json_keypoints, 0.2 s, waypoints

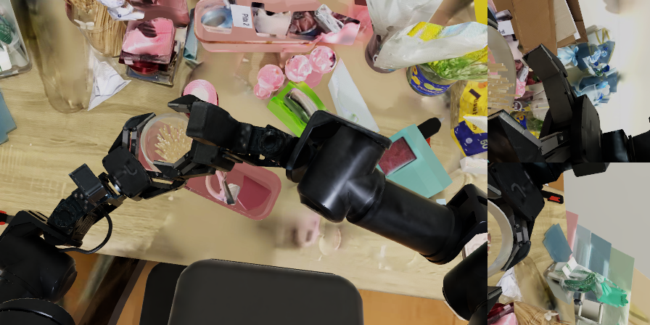R 328 169 263, 8 88 -47, 100 -9 1, 87. L 336 155 228, 73 -68 0, -68 -73 0, 94. Camera 149 20 1160, 17 2 -99, 14 -99 0
{"right": {"points": [318.1, 64.0, 319.3, 274.8, 173.9, 261.8, 381.5, 164.5, 263.3]}, "left": {"points": [247.8, 236.4, 228.6, 296.6, 112.7, 228.4, 374.5, 196.3, 228.3]}}

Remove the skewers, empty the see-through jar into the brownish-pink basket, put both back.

{"right": {"points": [316.8, 51.6, 329.0, 270.0, 161.4, 270.5, 383.5, 151.4, 272.1]}, "left": {"points": [248.0, 236.4, 228.7, 305.3, 121.8, 228.7, 366.3, 187.3, 228.6]}}
